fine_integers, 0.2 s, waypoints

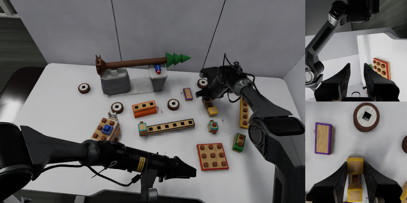R 520 -193 34, 24 8 -97, 33 -95 0, 30. L 163 -94 149, -4 -96 -28, 10 27 -96, 28. Camera 13 -10 697, 57 6 -82, 11 -99 0
52042,-19320,3401,-30311,-5090,-3979,3049,16307,-9420,14910,1670,24831,-18665,2797

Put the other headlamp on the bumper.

52041,-19326,3404,-30301,-5087,-3987,4484,16318,-9424,14907,1670,24827,-18661,2812
